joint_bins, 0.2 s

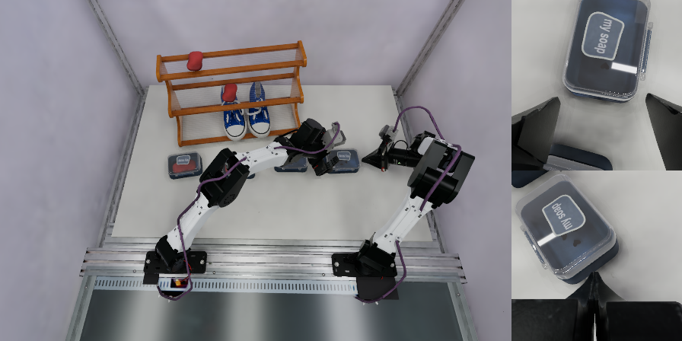R joints -30 119 75 -49 -66 -85, 377 -360 41, 43 80 -41, 84 -53 -15, 0. L joints -50 140 110 -6 21 14, 371 -213 50, 22 -81 -54, -96 -26 1, 94. Camera -163 29 960, 47 2 -88, 2 -100 -1

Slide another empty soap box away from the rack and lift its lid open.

127 128 131 125 128 125 0 129 129 132 125 128 129 255
